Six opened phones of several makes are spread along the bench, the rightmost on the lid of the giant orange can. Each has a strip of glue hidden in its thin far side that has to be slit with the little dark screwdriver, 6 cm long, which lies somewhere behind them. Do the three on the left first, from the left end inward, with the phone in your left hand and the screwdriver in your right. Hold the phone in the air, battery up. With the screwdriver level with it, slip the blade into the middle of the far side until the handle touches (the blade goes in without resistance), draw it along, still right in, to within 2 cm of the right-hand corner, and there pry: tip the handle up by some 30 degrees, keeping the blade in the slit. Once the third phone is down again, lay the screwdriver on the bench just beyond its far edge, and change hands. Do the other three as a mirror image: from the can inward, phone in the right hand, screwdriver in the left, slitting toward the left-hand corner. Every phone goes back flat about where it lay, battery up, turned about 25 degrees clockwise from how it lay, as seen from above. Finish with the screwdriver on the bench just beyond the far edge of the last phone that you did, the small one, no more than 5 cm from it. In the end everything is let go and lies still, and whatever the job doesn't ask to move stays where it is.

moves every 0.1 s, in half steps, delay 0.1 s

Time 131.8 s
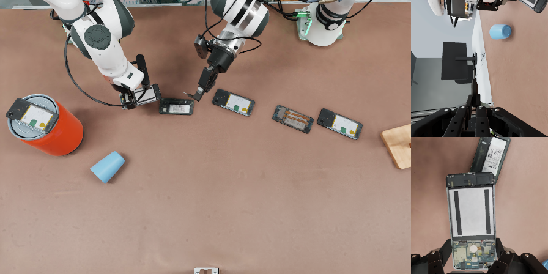C571 R426735372499600499533499406072e372595447 L486705356447523418511597520010e592602441

R626364546505416496490 L446498578498514501491
R620376541505422496490 L458500564500512500491
R612386537506428495490 L465500553500510500491
R591412529508446494490 L476500538500508500491
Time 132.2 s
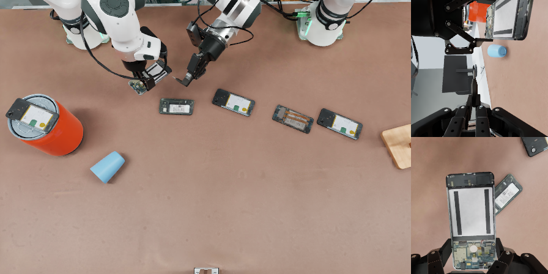C571 R441717379497600497571500429072e372594459 L476705369440523423513597519010e591602443

R575432524508460494490 L483500527
R554458515508478494490 L491500514
R540474510508488494490 L496500505
R533482508508496494490
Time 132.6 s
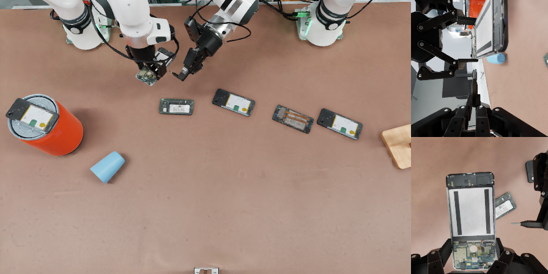C571 R448709381497600496584500445072e372593462 L473704374438523425513597519010e590602444

R530484507508498494490
R530484507508500494490
R530484507508500494490
R528486504508500494490
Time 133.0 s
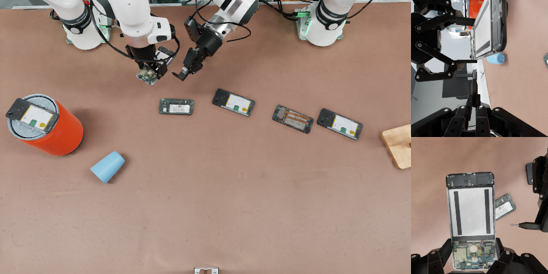C571 R449708382498600497584500446072e372593462 L473704374438523425513597519010e590602444

R521492502506500495490
R512500499
R506508498
R503510498
